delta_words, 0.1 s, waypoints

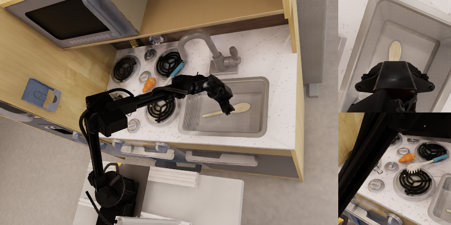R -162 713 347, 19 98 1, 18 -3 -98, 40. Camera 767, -42 81 41, 89 46 0

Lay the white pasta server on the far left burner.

R left 60 up 30 away 18 tipaway 3 ccw 6 tipright 3 close 1
